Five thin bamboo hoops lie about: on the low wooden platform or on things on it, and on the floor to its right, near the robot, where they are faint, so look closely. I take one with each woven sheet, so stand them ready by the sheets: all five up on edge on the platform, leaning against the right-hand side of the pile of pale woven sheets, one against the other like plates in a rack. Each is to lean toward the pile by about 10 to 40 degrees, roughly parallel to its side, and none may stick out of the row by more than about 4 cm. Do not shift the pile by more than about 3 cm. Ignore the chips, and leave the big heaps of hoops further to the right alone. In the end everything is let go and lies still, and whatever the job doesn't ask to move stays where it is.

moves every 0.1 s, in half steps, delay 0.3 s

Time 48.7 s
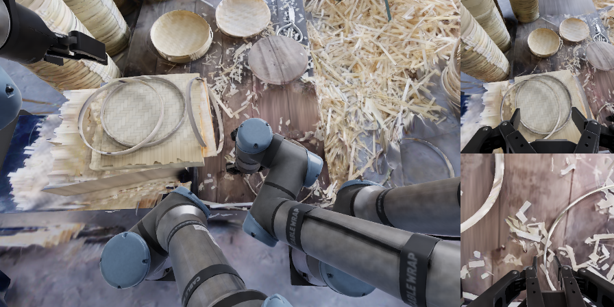C569 R510682298500600500600500510031 L427582330504588548600498496088

R502502499500500500482
R502500499500500500495
R502490499500500500495
R502482499
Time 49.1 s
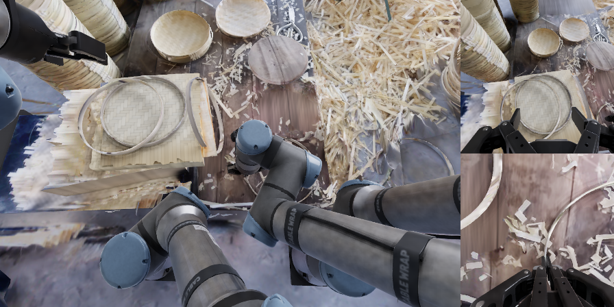C569 R510683298500600500600500510004 L427582330504588548600498496088

R502462499
R500442500
R498420501
R498404501
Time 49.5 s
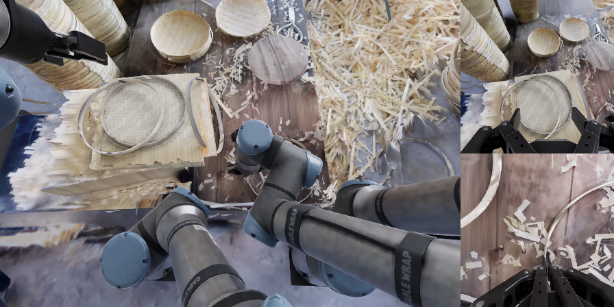C569 R511682298500600500600500510004 L427582330504588548600498496088

R498410501
R500420500
R500444500
R500464500
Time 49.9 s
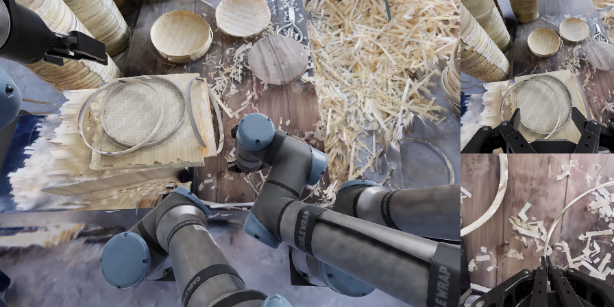C569 R510674298500600500600500510004 L427582330504588548600498496088

R500478500
R499488503
R499492503
R499496503
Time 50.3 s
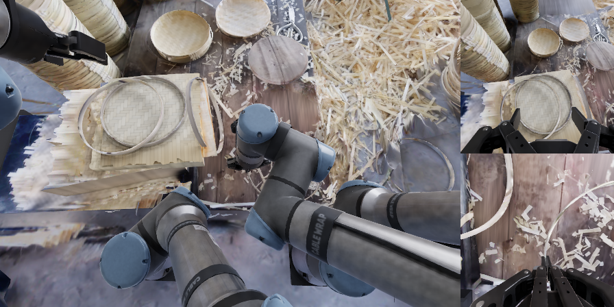C569 R511667298500600500600500510004 L427582330504588548600498496088

R500498500
hold
hold
hold
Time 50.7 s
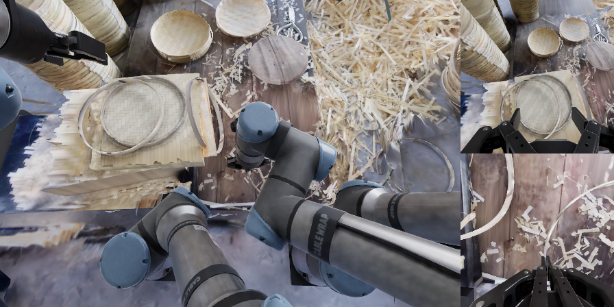C569 R510666298500600500600500510004 L427582330504588548600498496088

hold
R496490508500500506496
R493478515498500513496
R484452533497500527496
R477428549495500540496
R465398570495500557496
R458376585493502570496
R450362597493502581496
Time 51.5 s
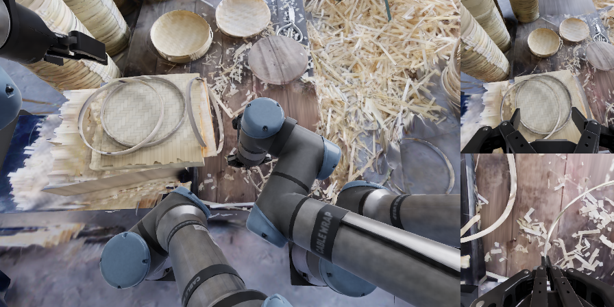C569 R510663300495600499599505510004 L427582330504588548600498496088

R447352606491502588496
R443354609492502590496
R442356612492502592496
R439364613493502594496
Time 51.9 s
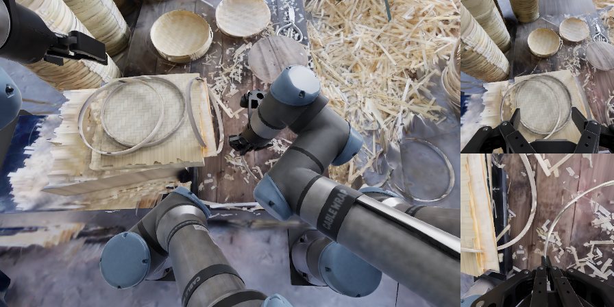C569 R505650309469595496594532508004 L427582330504588548600498496088

R437374614491502594496
R434386613491502594496
R432394612491502593496
R424424595493500581496
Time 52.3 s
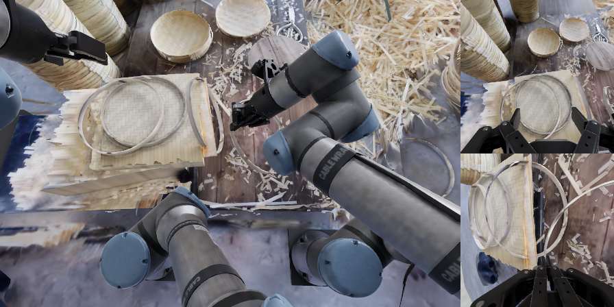C569 R497633321435576493576565505004 L427582330504588548600498496088

R416450579493500570496
R416488549496500548496
R416516526496498531496
R426528507497498516496
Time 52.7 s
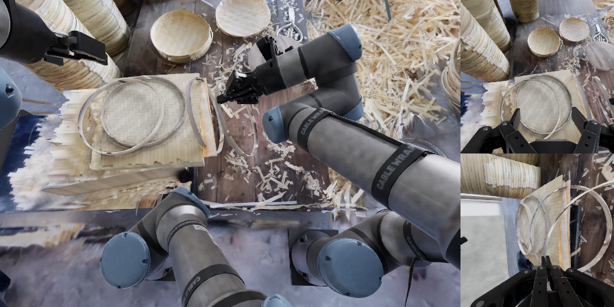C569 R488621335412546492546589502004 L427582330504588548600498496088

R436528499498498507496
R454520497
R471514497
R485508499
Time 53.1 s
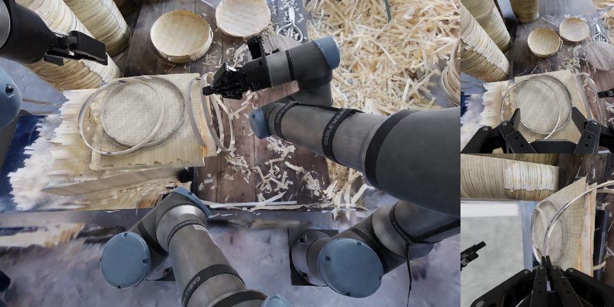C569 R478620340405531491531595501004 L427582330504588548600498496088

R492504501
R496502501
hold
hold
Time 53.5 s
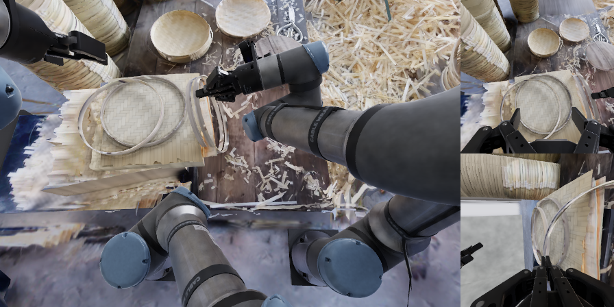C569 R474622339405530490531595501004 L427582330504588548600498496088

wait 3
R500500500500500500518
R500500500500500500518
R515496501500500500521
R530490502500500500521
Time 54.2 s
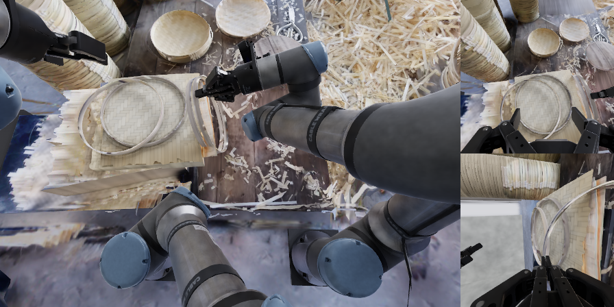C569 R474623339405530490531595500004 L427582330504588548600498496088

R568484501502498499516
R600478500504496499508
R640490486509488495507
R665502475514482491507
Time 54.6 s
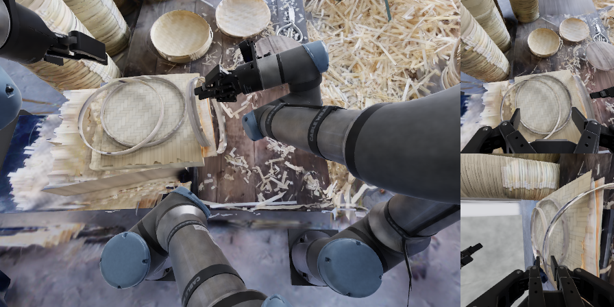C569 R475622340405531490531595500023 L427582330504588548600498496088

R639506472514484493500
R645518461517478490500
R612516462514482493500
R632526453519476489500
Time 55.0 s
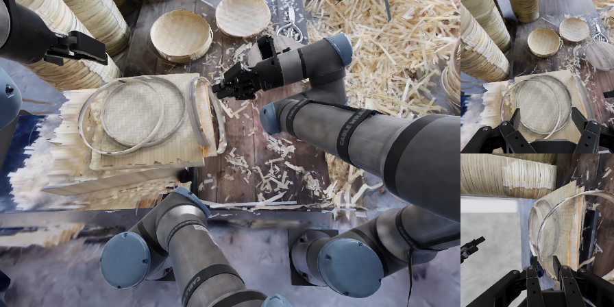C569 R489621339407533488533594505031 L427582330504588548600498496088

R653532446523470487500
R678540439526466484500
R696544430530462483500
R707546424531458480500
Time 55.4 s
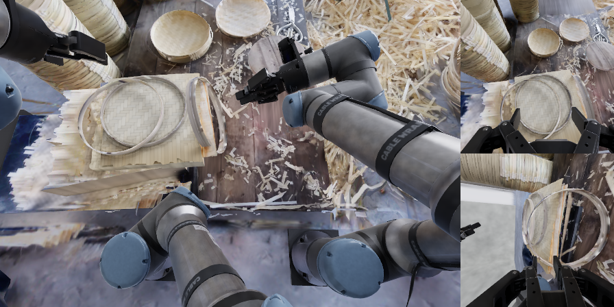C569 R505624335409538482536592514032 L427582330504588548600498496088

R710546423531458480500
R712546422531456480500
R713548424531456480500
R713548424531456480500
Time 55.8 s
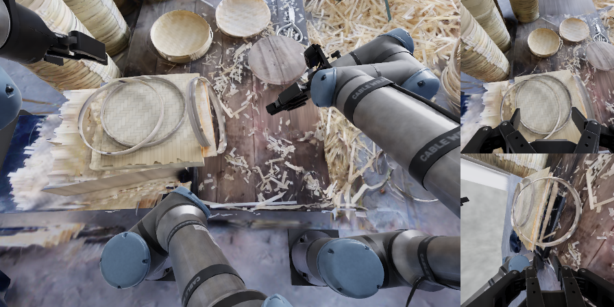C569 R527630328416548475540586530032 L427582330504588548600498496088

R714550426531456480500
R714552426531458480500
R714552428533458480500
R712554428532458478500
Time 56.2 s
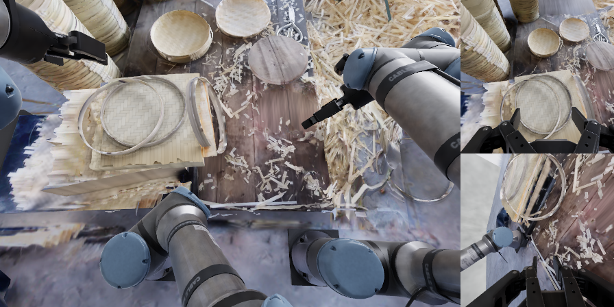C569 R553636320426559468540577549032 L427582330504588548600498496088

R712554428532458478500
R713554430532458478500
R713554430532458478500
R714554432532458478500
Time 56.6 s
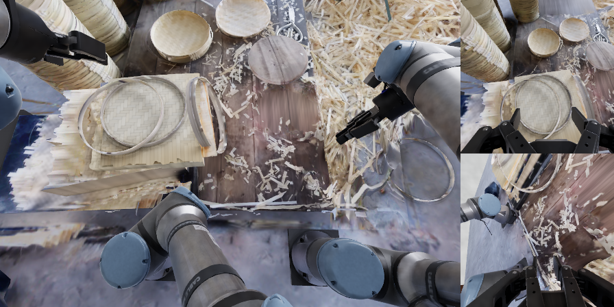C569 R578642311437570465537566565032 L427582330504588548600498496088

R714554432532458478500
R716552432531458478500
R716552432531458478500
R715552430531458478500
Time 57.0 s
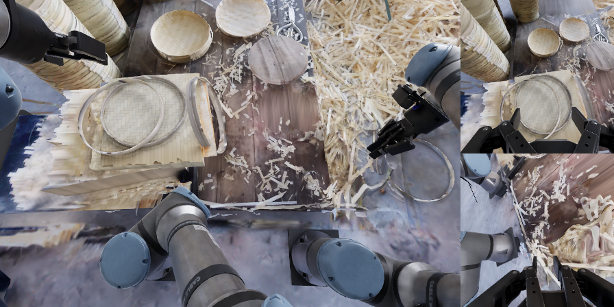C569 R604649303451580465529553580032 L427582330504588548600498496088

R713554430532458478500
R713554430532458478500
R713554430532458478500
R713554430532458478500
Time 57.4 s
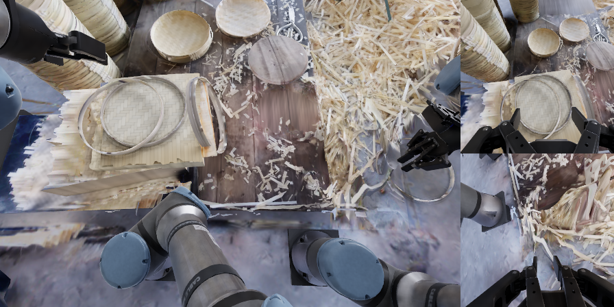C569 R629656295464588469519539590032 L427582330504588548600498496088

R711560431532458478500
R710566434532458478500
R690592438534456477500
R670618446536454475500
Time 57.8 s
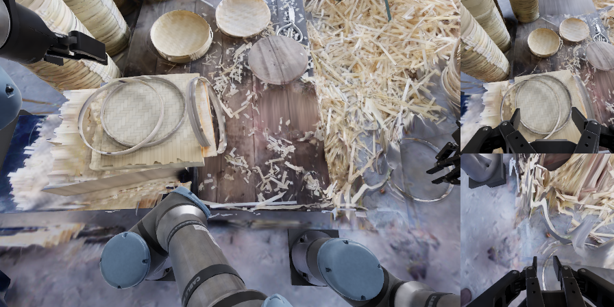C569 R655662287477594477505525597032 L427582330504588548600498496088

R628632459534456477500
R589642468531460478500
R552622479524470483500
R527600486517478488500
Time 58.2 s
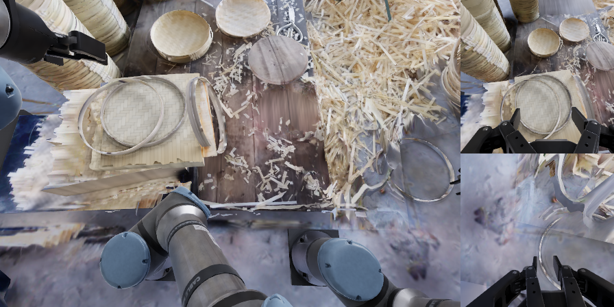C569 R679673281490599488489511599032 L427582330504588548600498496088

R512568492510486492500
R504542494507492495500
R501524496504496499500
R499512496
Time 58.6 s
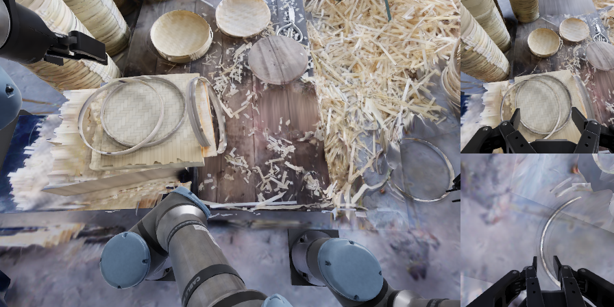C569 R687687278498600498476502597032 L427582330504588548600498496088

R499506498
R499504498
hold
hold
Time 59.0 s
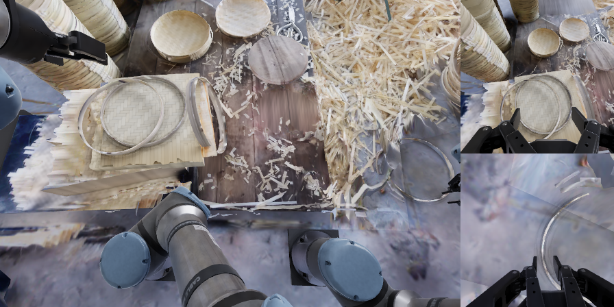C569 R688691278500600500474500596032 L427582330504588548600498496088

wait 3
R500510500
R501520497
R501538497
R501552497
R502552499
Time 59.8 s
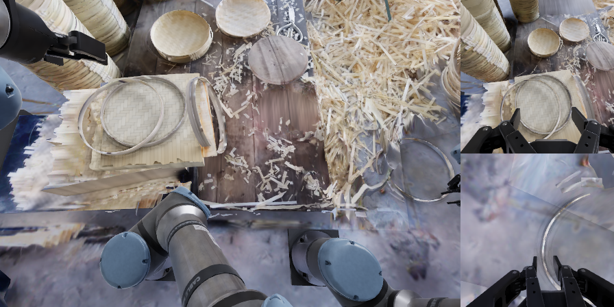C569 R687692277499600500473500596032 L427582330504588548600498496088

R502548499
R502540499
R502532499
R500522500500498500468
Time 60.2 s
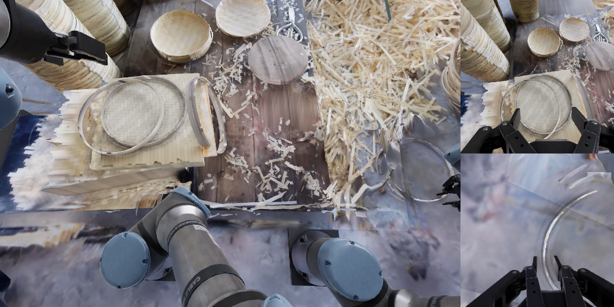C569 R688697277499600500473500596032 L427582330504588548600498496088

R500512500500498500468
R500506500500500500468
hold
R500500500499500498482
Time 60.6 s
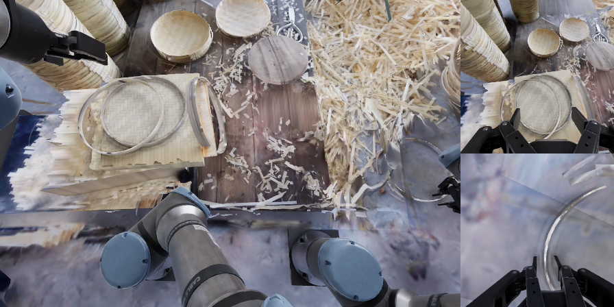C569 R688701277499600500473500596032 L427582330504588548600498496088

R500498500499500498495
R500490500499500498495
R500482500500500500495
R500460500
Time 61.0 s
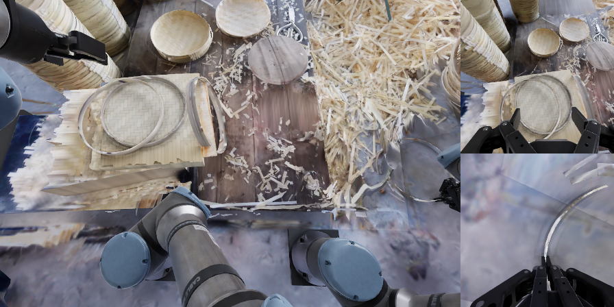C569 R688702277499600500473500596004 L427582330504588548600498496088

R501440502
R503418503
R503402503
R503408501
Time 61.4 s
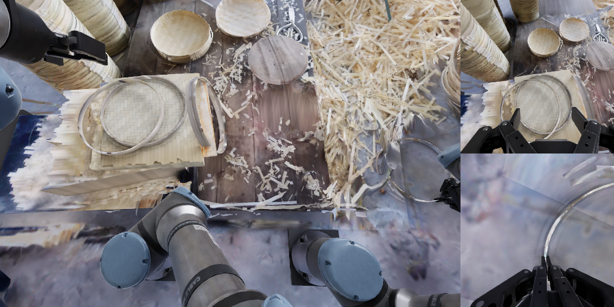C569 R687700277499600500473500596004 L427582330504588548600498496088

R503418501
R503442501
R503462501
R503476501
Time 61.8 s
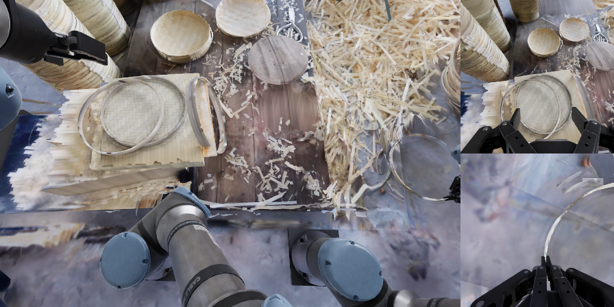C569 R687691277499600500473500596004 L427582330504588548600498496088

R503486501
R503490501
R501496502
hold
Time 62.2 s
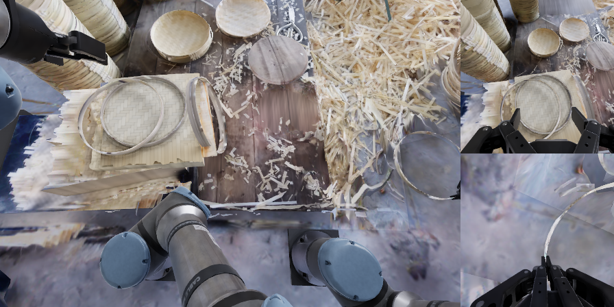C569 R688685277499600500473500596004 L427582330504588548600498496088

hold
hold
hold
hold
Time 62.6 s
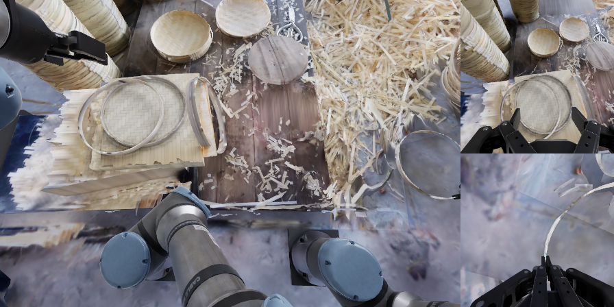C569 R688684277500600500473500596004 L427582330504588548600498496088

R500504500
R497504499
R497504499
hold
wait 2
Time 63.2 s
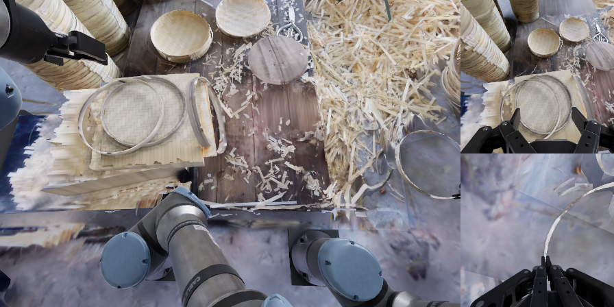C569 R688684277500600500473500596004 L427582330504588548600498496088

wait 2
R487492505498502501496
R473484508496504501495
R443470518491510505495
R418454527487514507495
R382438538484520510495
R355424545481524511496
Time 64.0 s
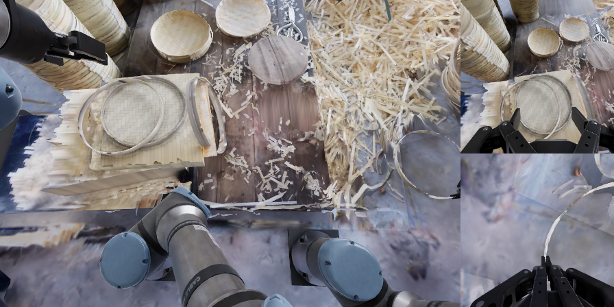C569 R686684278499600499474500597004 L427582330504588548600498496088

R333414551478528514496
R320408556476530515496
R312406557474532516496
R308404558474532516496
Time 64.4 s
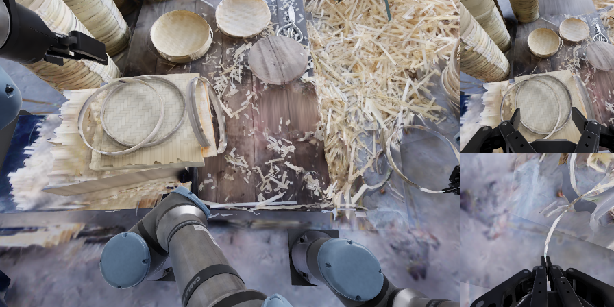C569 R673678282495600493481505598004 L427582330504588548600498496088

R306402559474532516496
R306402559474532516496
R307400560476532515496
R307400560476532517496
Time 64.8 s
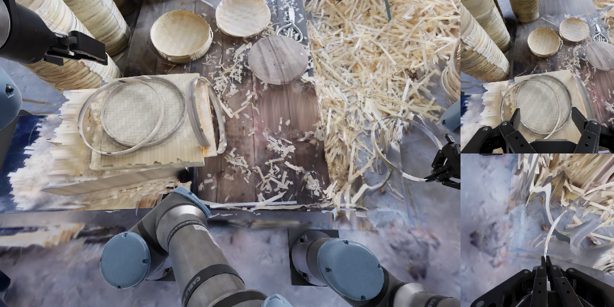C569 R651667289486598484493515599004 L427582330504588548600498496088

R305402561474534518496
R305402561474534518496
R303406562473536518496
R301408562471538519496
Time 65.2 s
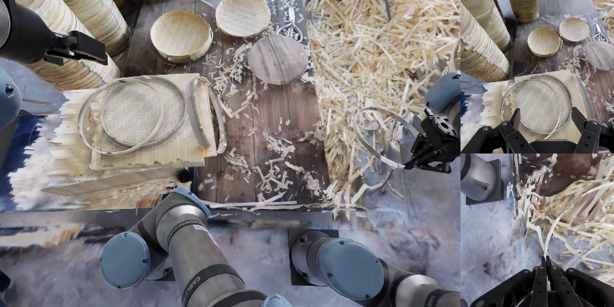C569 R628655296477594476505525597004 L427582330504588548600498496088

R300414563469540520496
R298418564467542520496
R294426565464544524496
R291430564462546524496
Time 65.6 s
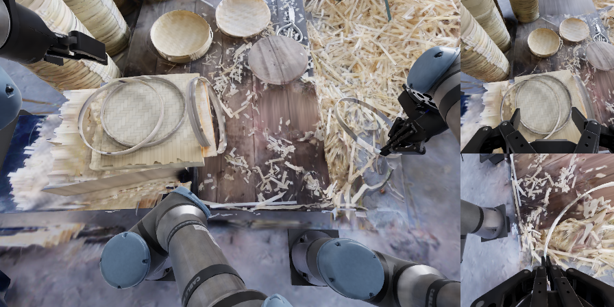C569 R604645304466589470517537591004 L427582330504588548600498496088

R289438565461548527496
R289442565459550527496
R288446565459552527496
R288448565457554528496
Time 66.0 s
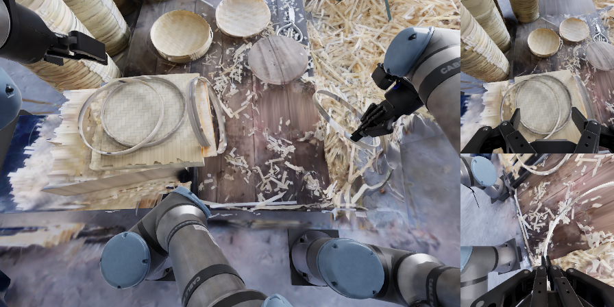C569 R580636312452581465528552581004 L427582330504588548600498496088

R288450567457554528496
R288452565455554529496
R288452565455554529496
R288452565456554531496
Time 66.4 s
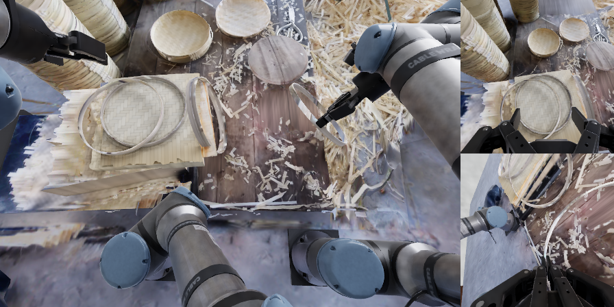C569 R554629320436568465537568563004 L427582330504588548600498496088

R288452565456554531496
R289452563456554531496
R300454559460550529496
R343462541466540525496
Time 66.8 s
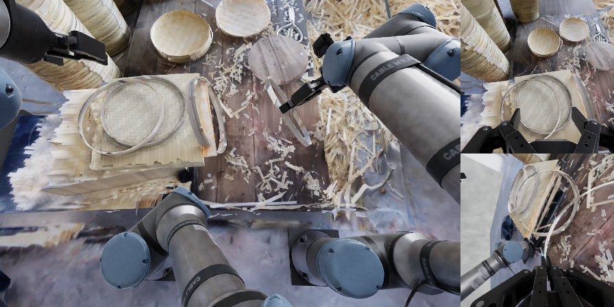C569 R529624328421554471541582541004 L427582330504588548600498496088

R352464538469536522496
R380470526474528518496
R381486519478524516496
R378500516481522513496
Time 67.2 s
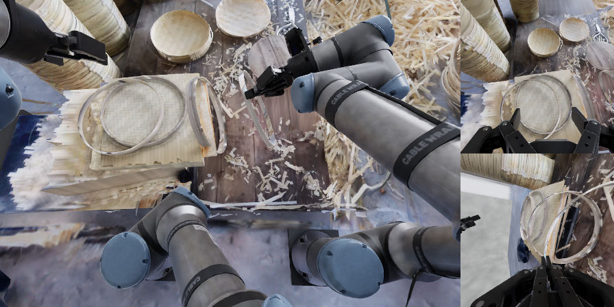C569 R506619336411541482538591518004 L427582330504588548600498496088

R386520507487516511496
R394534502492510507496
R414534497495506504496
R430532495
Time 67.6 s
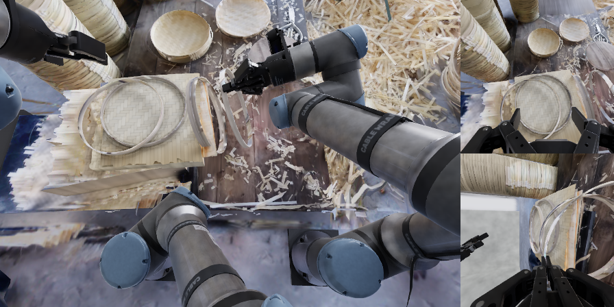C569 R491617340407534488533594506004 L427582330504588548600498496088

R454522495
R470512498
R483506500
R492502501
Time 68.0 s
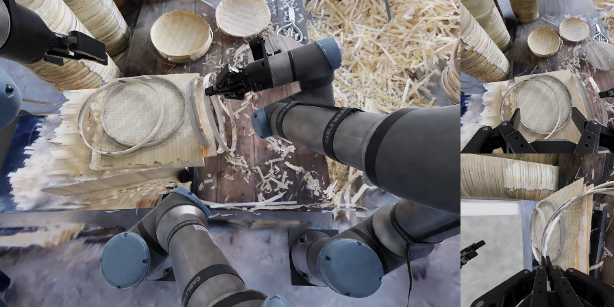C569 R480621340405531490531595502004 L427582330504588548600498496088

R496500501
hold
hold
hold
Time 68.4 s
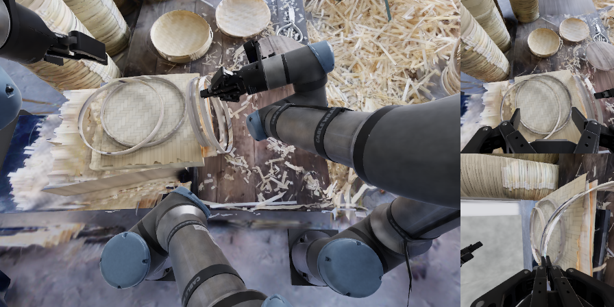C569 R477623339405531491531595501004 L427582330504588548600498496088

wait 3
R500500500500500500518 L487510500496500499500
R500500500500500500518 L472518499493498498500
R515494501500500500521 L442540497485496499489
R531490504500500500521 L414556497478494497489
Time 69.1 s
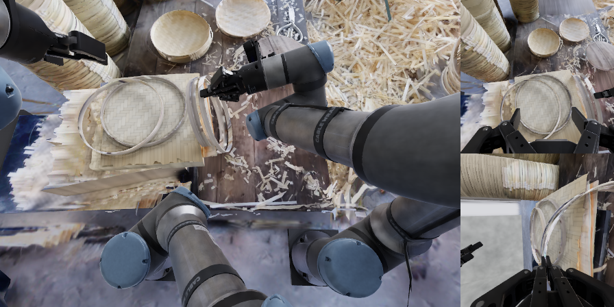C569 R477623339405531491531595502004 L427582330504588548600498496088

R568480506500500500516 L380580496470492498478
R598470507499500498508 L354598495463492496478
R639466508501500491507 L335614495456490497474
R668462508502500487507 L326624494452490496478
